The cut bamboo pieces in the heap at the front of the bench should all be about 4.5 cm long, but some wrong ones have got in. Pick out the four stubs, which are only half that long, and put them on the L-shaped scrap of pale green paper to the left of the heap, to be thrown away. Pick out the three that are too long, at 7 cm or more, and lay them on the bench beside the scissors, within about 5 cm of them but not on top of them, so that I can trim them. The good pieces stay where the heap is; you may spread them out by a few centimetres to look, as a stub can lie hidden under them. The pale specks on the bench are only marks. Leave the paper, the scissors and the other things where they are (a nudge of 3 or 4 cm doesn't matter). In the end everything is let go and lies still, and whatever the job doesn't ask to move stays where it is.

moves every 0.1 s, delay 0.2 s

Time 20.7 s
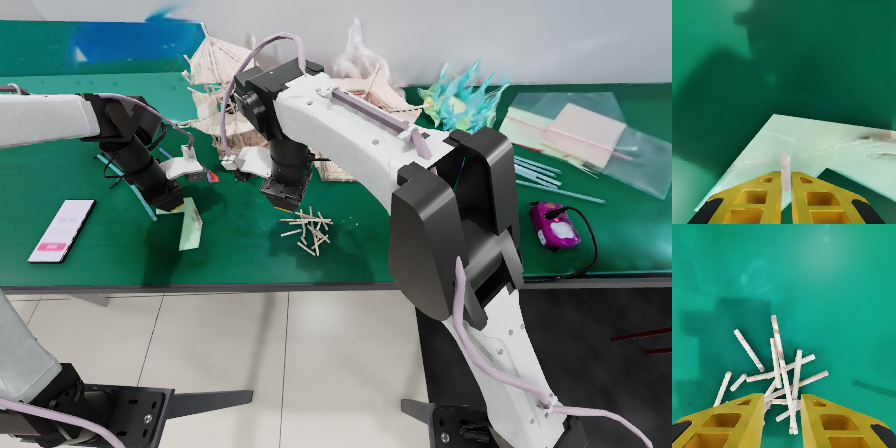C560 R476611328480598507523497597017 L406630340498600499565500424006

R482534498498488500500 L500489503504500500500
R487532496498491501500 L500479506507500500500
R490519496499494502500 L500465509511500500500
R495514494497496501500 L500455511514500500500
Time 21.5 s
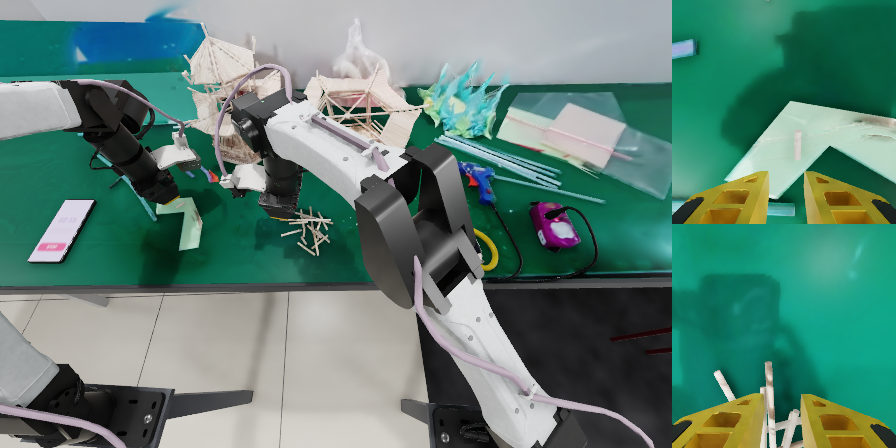C560 R470622330479598505510497599017 L406622342498600507565506424017

R496506495 L499467504502500500500
R497504496 L499472505503500500500
R499501497 L499476504503500500500
L500479501
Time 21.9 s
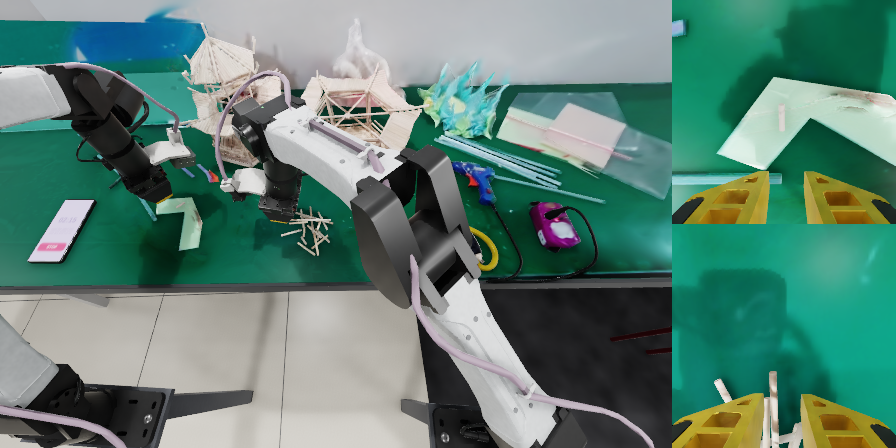C560 R469624329479598503509499600017 L406617338498600500565502424017

L500480500503500500500
L500478499502500500500
L500477499
L500477503504500500500
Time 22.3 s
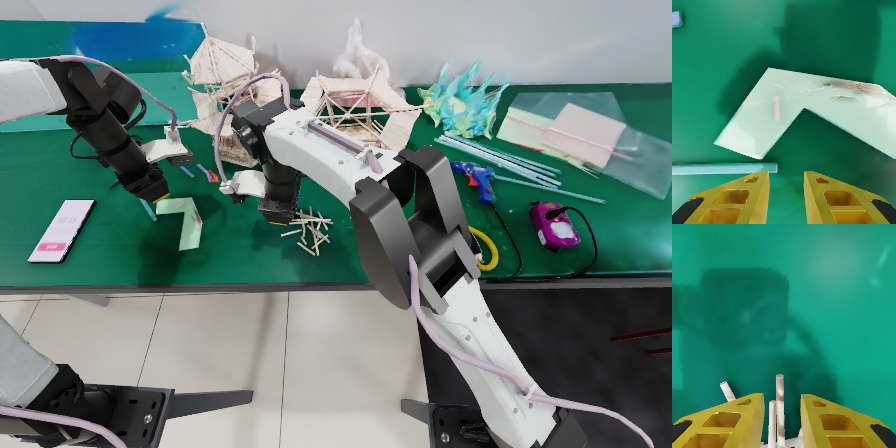C560 R469625328479598502508500600017 L406616337498600497565499424017

L500479504505500500500
L500480506506500500500
L500481506506500500500
L500481506506501500500
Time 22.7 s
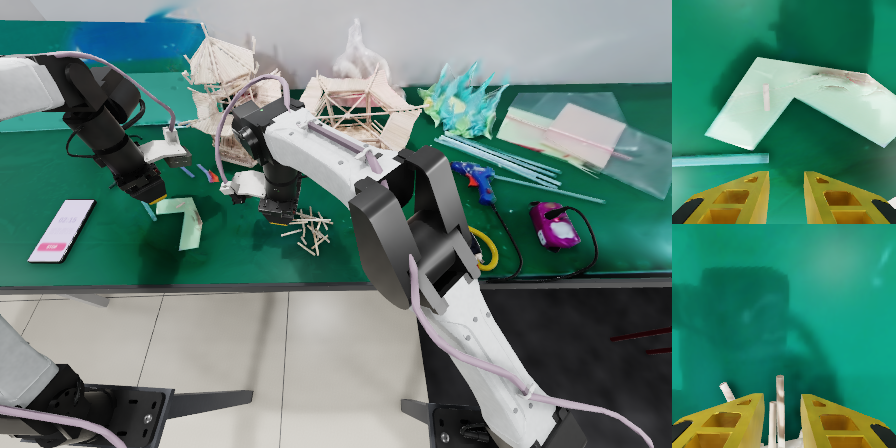C560 R469625328479598502508500600017 L406614335498600495565497424017

L500481506506500500500
L500482505506500500500
L500487503504500500500
L500494501
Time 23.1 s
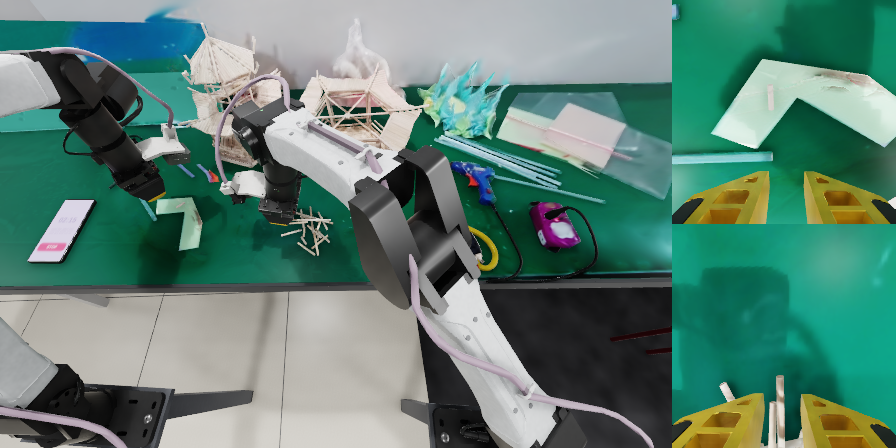C560 R469625328479598502508500600017 L406612336498600497565499424017

hold
L500502499
L500502500
L500502500
